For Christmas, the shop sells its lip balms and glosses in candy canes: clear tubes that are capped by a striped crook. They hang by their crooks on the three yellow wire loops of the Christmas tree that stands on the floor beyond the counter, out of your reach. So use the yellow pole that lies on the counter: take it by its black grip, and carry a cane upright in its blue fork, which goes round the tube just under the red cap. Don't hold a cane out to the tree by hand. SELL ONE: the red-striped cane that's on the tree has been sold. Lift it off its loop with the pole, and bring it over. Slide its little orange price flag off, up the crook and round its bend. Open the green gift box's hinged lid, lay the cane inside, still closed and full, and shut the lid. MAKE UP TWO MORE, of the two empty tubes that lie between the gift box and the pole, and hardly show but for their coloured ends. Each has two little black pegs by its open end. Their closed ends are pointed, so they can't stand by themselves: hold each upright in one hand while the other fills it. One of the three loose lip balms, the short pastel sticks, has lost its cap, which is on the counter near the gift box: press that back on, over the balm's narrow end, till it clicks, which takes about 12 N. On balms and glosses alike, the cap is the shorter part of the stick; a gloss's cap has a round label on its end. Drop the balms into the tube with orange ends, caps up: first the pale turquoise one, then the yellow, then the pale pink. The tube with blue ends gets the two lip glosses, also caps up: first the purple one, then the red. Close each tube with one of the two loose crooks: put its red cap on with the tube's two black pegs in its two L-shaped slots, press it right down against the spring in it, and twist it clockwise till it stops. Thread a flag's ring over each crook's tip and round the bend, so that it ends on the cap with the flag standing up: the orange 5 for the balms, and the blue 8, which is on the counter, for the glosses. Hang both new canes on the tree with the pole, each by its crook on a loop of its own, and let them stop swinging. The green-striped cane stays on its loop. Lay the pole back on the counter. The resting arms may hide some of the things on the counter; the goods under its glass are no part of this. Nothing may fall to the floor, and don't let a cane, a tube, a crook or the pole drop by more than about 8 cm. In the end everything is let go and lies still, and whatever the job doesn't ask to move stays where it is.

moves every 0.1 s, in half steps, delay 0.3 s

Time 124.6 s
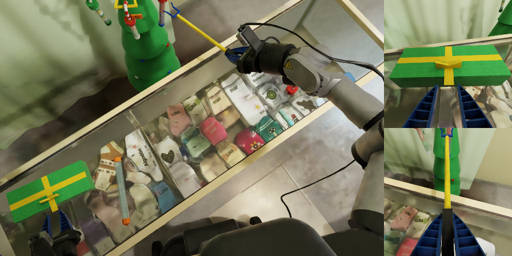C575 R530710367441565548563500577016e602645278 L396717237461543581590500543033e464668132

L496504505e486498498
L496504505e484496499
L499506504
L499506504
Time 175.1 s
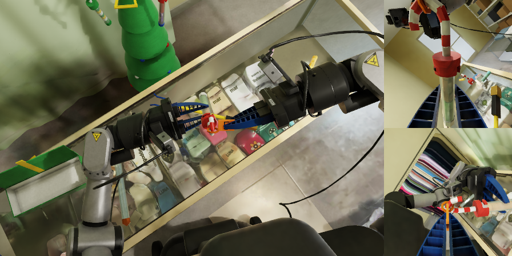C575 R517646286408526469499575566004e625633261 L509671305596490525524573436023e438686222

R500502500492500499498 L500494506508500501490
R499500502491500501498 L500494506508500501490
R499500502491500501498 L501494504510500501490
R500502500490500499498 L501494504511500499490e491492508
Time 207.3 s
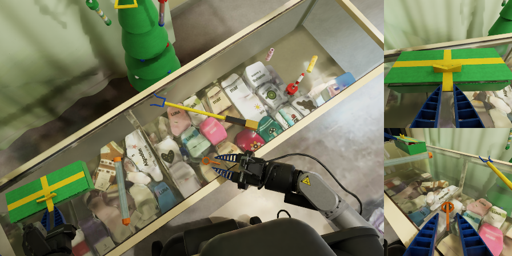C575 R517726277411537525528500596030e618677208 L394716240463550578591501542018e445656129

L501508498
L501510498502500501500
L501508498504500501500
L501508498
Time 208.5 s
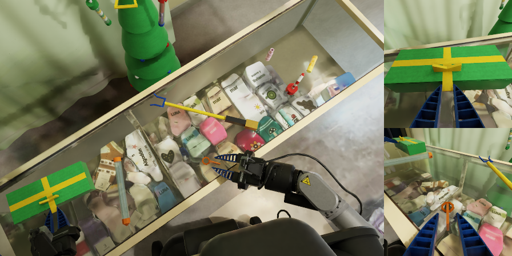C575 R517726277411537525528500596030e618677208 L395718239462545581590500543018e450660130

L497500501502500501527
L497500501502500501527
L500502500500500500516
hold
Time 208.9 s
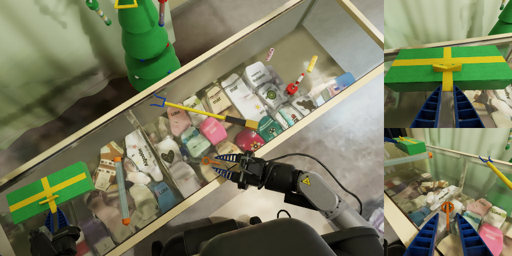C575 R517726277411537525528500596030e618677208 L394718239462544581590500543029e450660130

hold
hold
hold
hold
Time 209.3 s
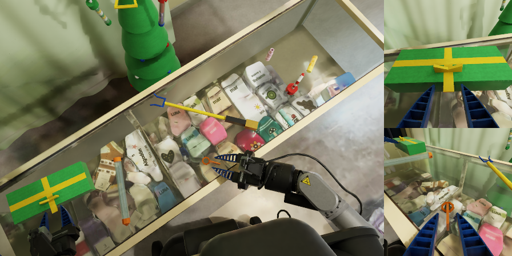C575 R517726277411537525528500596030e619676208 L394718239462544581590500543045e450659129

hold
hold
hold
R500456500500500500510 L500454500
R500410500500500500510 L500410500
R500434500504498501506 L500434500
R500480500 L499482497
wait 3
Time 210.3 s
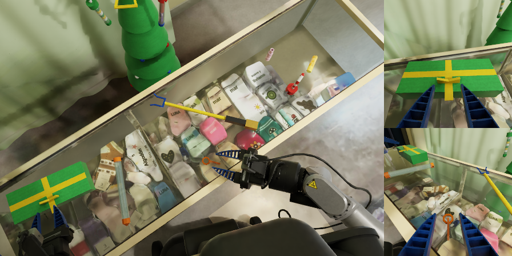C575 R517715277410536525527500596040e622673209 L394707239462544581590500543045e450655127

L494500498498498499500e502504501
L483500494496496501500e503512503
L468498494495492503500e504520508
L458500488491490501500e505528510
L454500485490492499500e506534515
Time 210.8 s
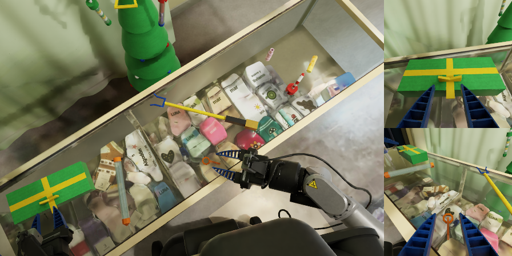C575 R517715277410537525527500596040e622673209 L393708238461546580590501544045e450656128

L461498485491496497500e507538517
L474498489489500494500e508542520
L489494494492504491500e509544524
L504486499497510491500e509544524
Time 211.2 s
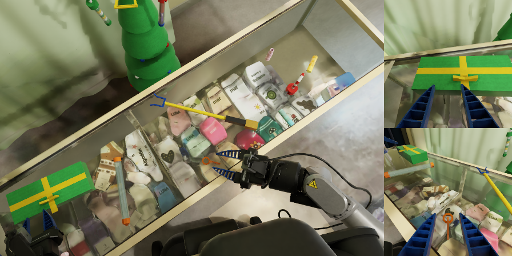C575 R517715277410537525527500596040e622673209 L385709235458553574588504548045e451662130

L518482504499516489500e509540524
L528476509503520491500e508538526
L532472511506522494500e509534524
L532472511508520494500e508526520
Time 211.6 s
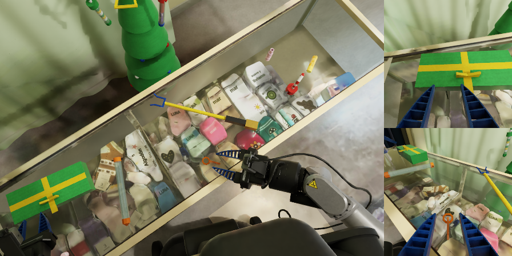C575 R517715277410537525527500596040e622673209 L387707234468560574592499540045e453670135

L527476509508516496500e506520515
L515484505504510499500e505512510
L504494501e503506505
hold
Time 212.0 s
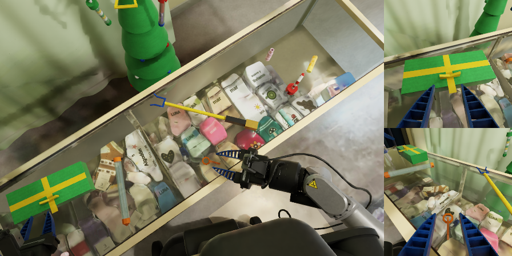C575 R517715277410537525527500596040e622673209 L394702237483557580597494525045e454675139

hold
hold
hold
L499504497e504502501
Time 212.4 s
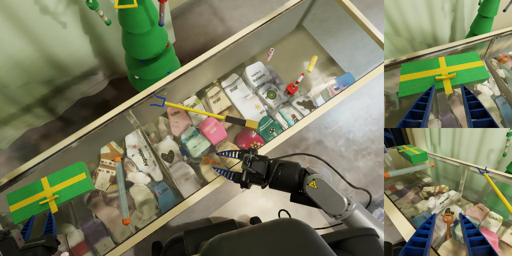C575 R517715277410537525527500596040e622673209 L394701237484557581597494524045e455676140

L498512487500502500500e508502501
L500524475499504497500e513502500
L500534462497506495500e515502499
L502540450499508496500e520502498
L504540444501508496500e526502498
L509540440503506497500e530502499
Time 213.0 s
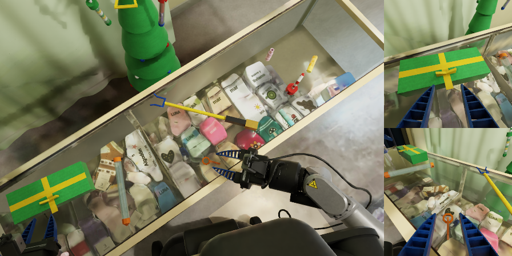C575 R517715277410537525527500596040e622673209 L395706232488557581598493520045e457677140

L512534439506506500500e532502500
L514530437510506501500e530502499
L516522440514506502500e527502501
L514516444516504503500e525502502
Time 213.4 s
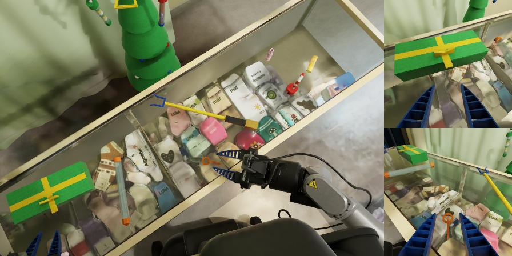C575 R517715277410537525527500596040e622673209 L397714221494555583599492512045e462677140

L513510447515502505500e525500502
L511506453515500507500e523500501
L509502461512498508500e521500501
L506500470510496508500e516500501
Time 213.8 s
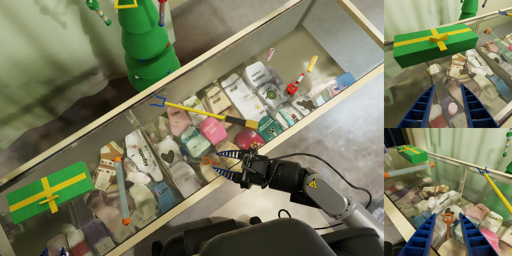C575 R517715277410537525527500596040e622673209 L400717210496544589600495507045e467678140

L504500482505498504500e510500501
L503502491e503500499
hold
hold
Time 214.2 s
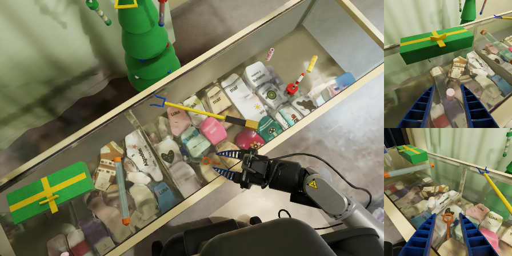C575 R517715277410537525527500596040e622673209 L402717204493537592600500507045e471678140

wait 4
R499498504500502500500e500500500
R495492515501504504500e499502504
R490482530503508509500e496506511
R485476546504514514500e494510517
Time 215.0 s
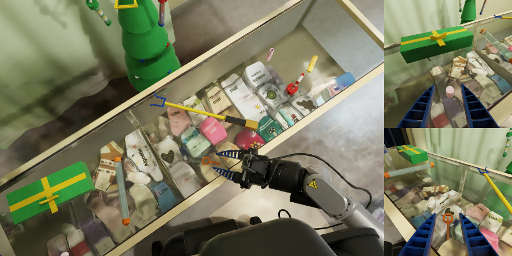C575 R517715277411537526528500596040e622673209 L402717203493538592600500507045e471678140

R482468559503516518500e491514522
R482464572502520520500e488516530
R486462588504524520500e486518535
R489462596503528522500e482518541
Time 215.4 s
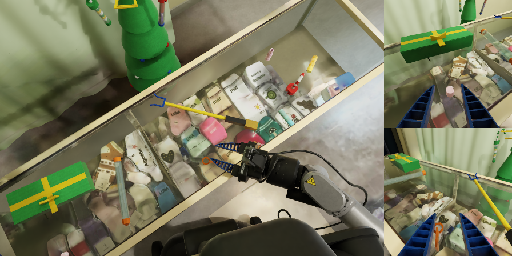C575 R515710286410528534536502593040e621675213 L402717203493538592600500507045e471678140

R497462604503532522500e481518544
R504466609501534522500e478518547
R512472616498536520500e474516553
R520480618496538520500e473514556
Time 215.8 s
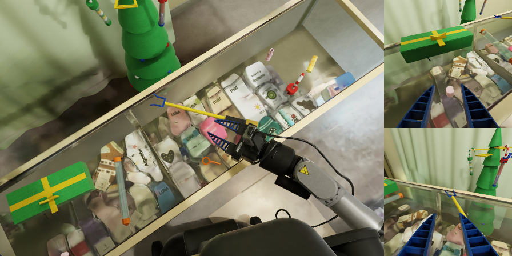C575 R514702307417513554555507583040e618678221 L402717203493538592600500507045e471678140

R527488616495540515500e467514554
R534500614491542514500e467512556
R538510607491542510500e465506560
R544520601489542507500e465502562
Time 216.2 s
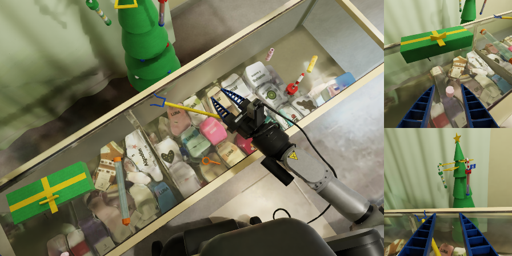C575 R520698332435504576575518563040e613681232 L402717203493538592600500507045e471678140

R548528592487542502500e463498561
R551534580484542499500e463494560
R551536568485542495500e462492559
R555538556484540492500e462488557
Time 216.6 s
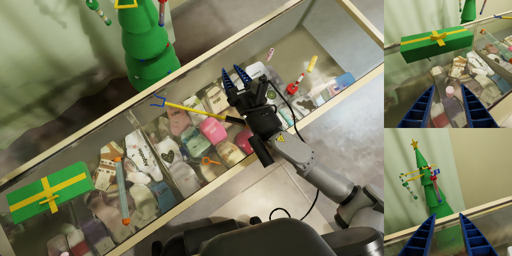C575 R531702354463509593590527533040e606681243 L402717203493538592600500507045e471678140

R554536541482538490500e464486551
R555530531483536488500e465484549
R550526521483534488500e464482545
R549520512484532486500e465482541
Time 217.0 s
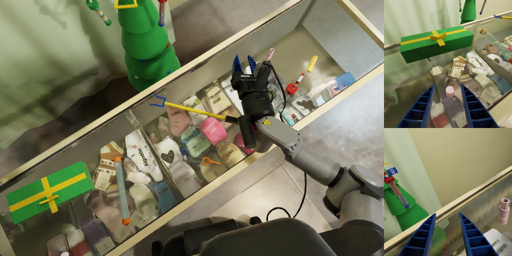C575 R545711366495523597597524500040e599679255 L402717203493538592600500507045e471678140

R543514504484528486500e469482536
R540510499485524487500e472482533
R535504495487522487500e476482528
R530502493489518488500e477484524
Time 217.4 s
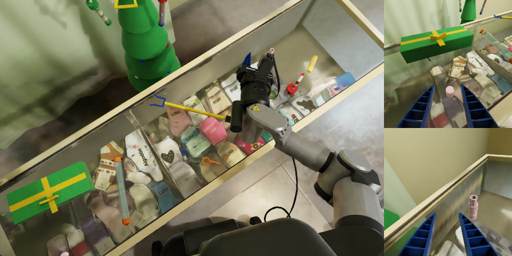C575 R557716369521536591596513473040e592676263 L402717203493538592600500507045e471678140

R521498494492514491500e481488519
R515498494494510492500e485492512
R506498496497506495500e491494508
Re497498503
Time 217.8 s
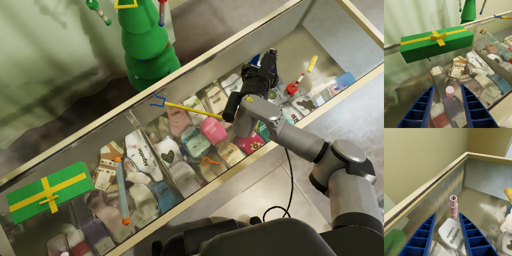C575 R564717367536541584591503459040e589673268 L402717203493538592600500507045e471678140

hold
hold
hold
hold
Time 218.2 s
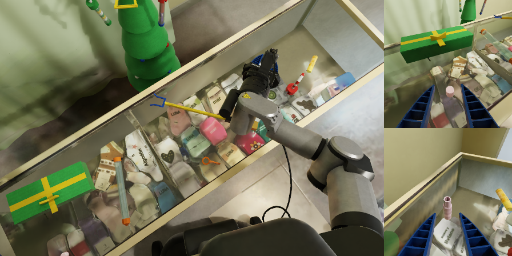C575 R565717367539541582590500457040e587672269 L402717203493538592600500507045e471678140

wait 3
R507508517e495498503
R521524545e484494510
R528526549e484492511
R519512525e492496506
R503502505
hold
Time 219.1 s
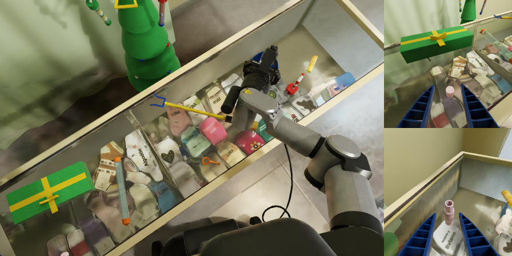C575 R568721374540541582590500457040e585671270 L402717203493538592600500507045e471678140

hold
hold
L499522510e497510509
L499562527e492526525
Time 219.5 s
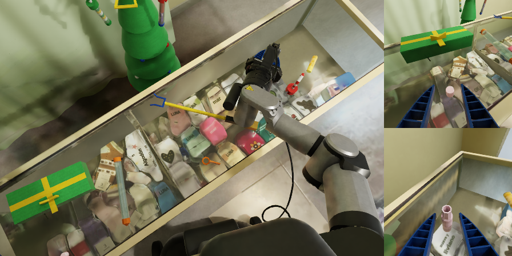C575 R569721374540541582590500456040e584671271 L402717203493538592600500507045e471679141

L503570535e492528529
L503536522e497516516
L500508506
hold
hold
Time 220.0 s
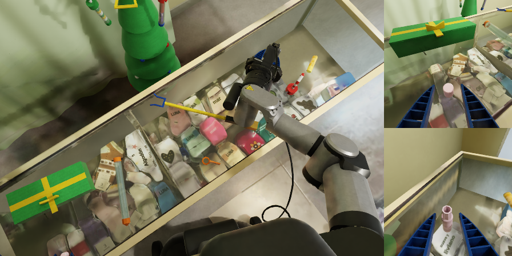C575 R569721374540541582590500457040e584671271 L402727207493538592600500507045e470682144

hold
R500500500500500500461 L499500502500500500460
R500500500500500500461 L499500502500500500460
R500500500500500500476 L499500502500500500470
R500500500500500500485 L500500500500500500483
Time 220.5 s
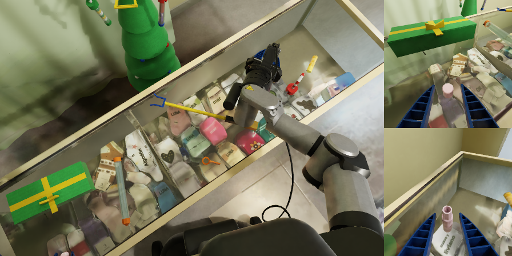C575 R569721374540541582590500457025e584671271 L402727207493538592600500507030e470682144

R500500500500500500485 L500500500500500500483
R500500500500500500485 L500500500500500500484
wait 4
L501472503
R500500500 L503446503
L518430515501508503490
L534424526499514502490e502450454
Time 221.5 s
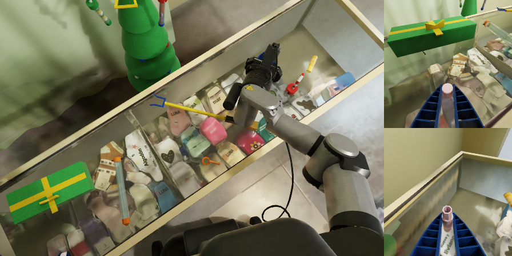C575 R569721374540541582590500457017e584671271 L402725208493538592600499507017e470681143

L551428542500520500490e495444450
L568442550498528499490
L572444557500530500490
L570442557499528502490e474460470
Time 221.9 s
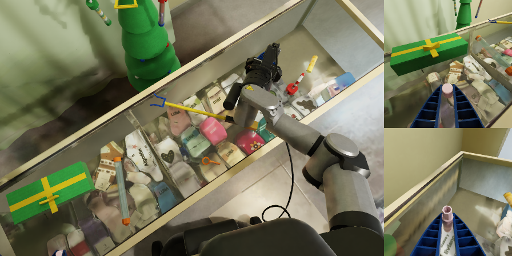C575 R569721374540541582590500457017e584671271 L408710213501537593600500499017e471675138

L560450547499524502490e469452467
L551464536498520499490
L527480520498512499490
L510494508e490488492
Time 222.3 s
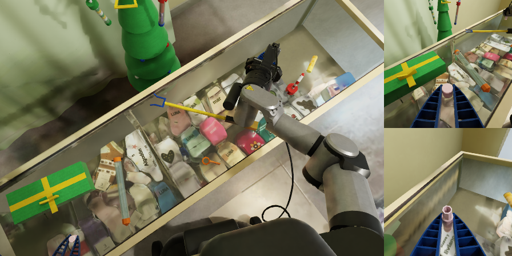C575 R569721374540541582590500457017e584671271 L421699225518537591598501480017e468668133

L502500501
hold
hold
R500502500
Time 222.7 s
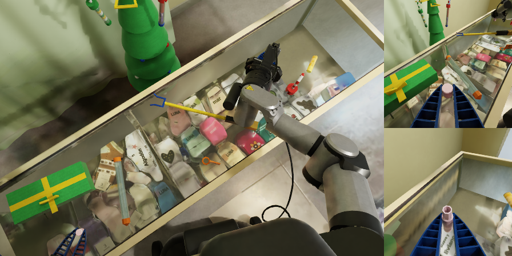C575 R569721374540541582590500457017e584671271 L425696228523538590597500475017e464665130

R500500500 L504498506501500498490e499502502
R502500501 L512496521504504495490e491512508
L522494541509510492490e476526515
L532488561513516487490e461538527
L542482577514520484490e449546538
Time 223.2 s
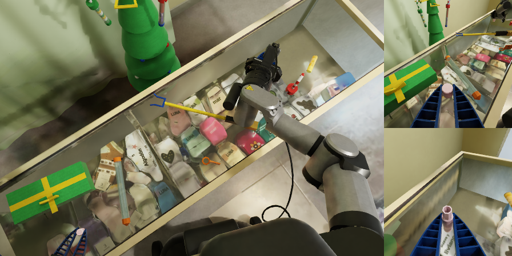C575 R568721374539541582590500457017e584671271 L426696229524536590597499475017e463666132

L552476591514526484490e441552550
L565468597514530484490e433556562
L576456601516534484490e429554575
L586448598513538487490e425550587
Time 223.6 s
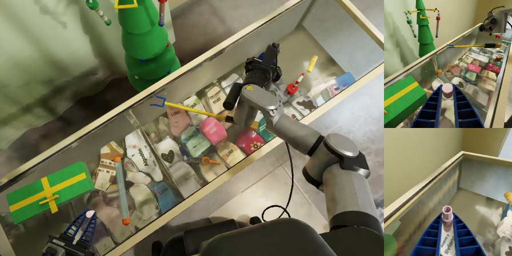C575 R568721374539541582590500457017e584671271 L434693244540525588592491461017e454674139

L592444592511540491490e422542601
L596438585510542495490e424532610
L598436574507542498490e425520618
L598436562505542504490e430506622
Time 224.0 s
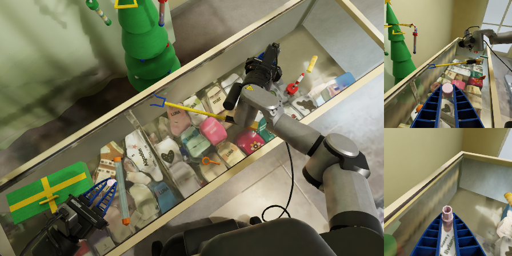C575 R569721374539541582590500457017e584671271 L451683264564512576577487437017e439683156

L595440550503540509490e436492622
L587444542502536513490e443480620
L580450533501530517490e450468612
L570456525500526519490e457458604
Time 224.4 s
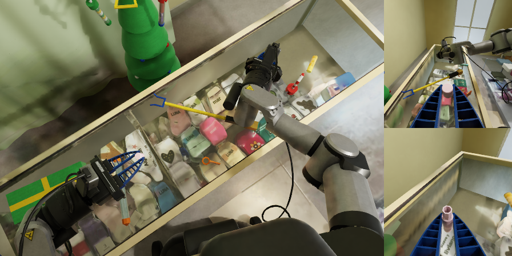C575 R569721374540541582590500457017e584671271 L471671277583512554555489417017e425685179

L558462521499522521490e465452594
L547468518501516522490e470450583
L539472515502512520490e477450568
L530478512501508517490e481454557
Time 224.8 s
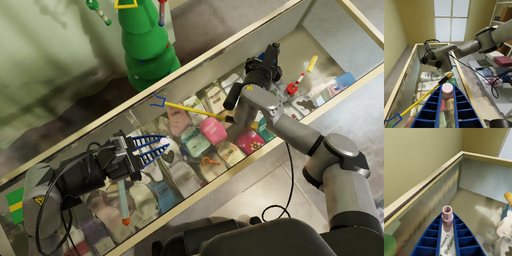C575 R569721374540541582590500457017e584671271 L486662283590523537540494408017e416678200

L520482511501506515490e487460544
L514488509500504513490e491470533
L508492507500500506490e496482520
L503496503e498494506
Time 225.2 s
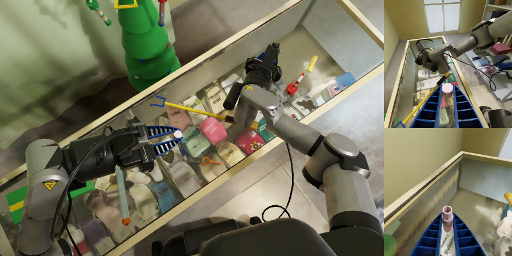C575 R569721374540541582590500457017e584671271 L492657285589534531534499406017e412670212

hold
hold
hold
hold
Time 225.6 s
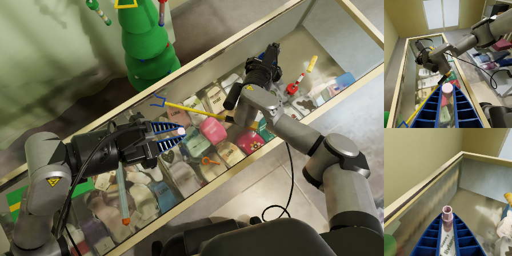C575 R569721374540541582590500457017e585670271 L493656286588537531534500406017e411667215

R500452500
R500406500
R496378505
R495380503
R495426503
R495474503
hold
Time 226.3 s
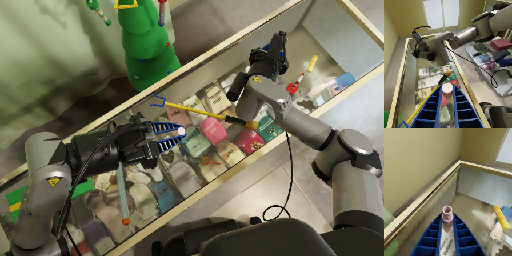C575 R569701374540541582590499456017e590665273 L493656286588537531534500406017e411667215

hold
R492502499497496501490e503498499
R473504499494486500490e511496499
R450504498489472501490e520492498
R423502491485458501490e531488496
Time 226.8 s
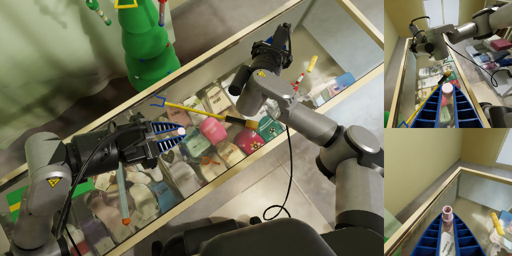C575 R568697374539541582591500458017e592662274 L493656286588537531534500406017e411667215

R402496478485446501490e538482494
R380488460487434502490e545478492
R365478436489426503490e548474489
R357466410493420502490e548472489
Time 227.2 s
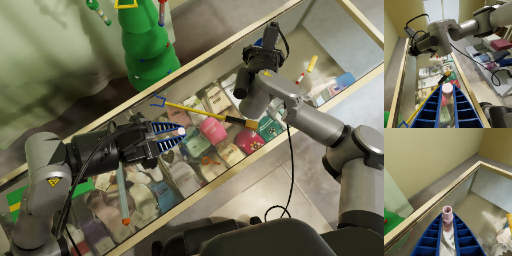C575 R552699372513551585599497487017e597660274 L493656286588537531534500406017e411667215

R357454383499416504490e549468487
R364446356502418507490e549466485
R379438336506420508490e546464483
R395434322508422509490e542464482
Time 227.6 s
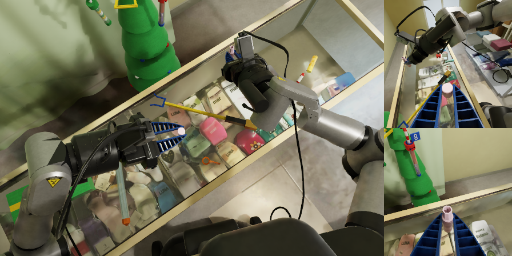C575 R521693353463556574589499546017e606654271 L493656286588537531534500406017e411667215

R418436321507430511490e537464483
R436438329508440513490e533466483
R456444346508450513490e528470484
R472454369504460512490e523476487
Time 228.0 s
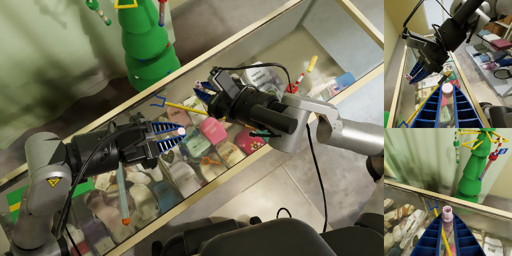C575 R498680316424550542549501587017e615647268 L493656286588537531534500406017e411667215

R485464405503472509490e516482489
R493478445503484505490e511488493
R498492480501494503490e503494497
hold
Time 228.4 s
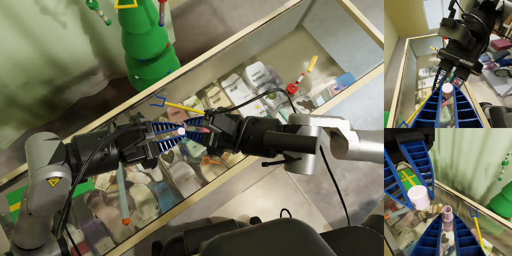C575 R491670288411541519521500598017e619642266 L493656286588537531534500406017e411667215

hold
hold
hold
R502496501501500498490
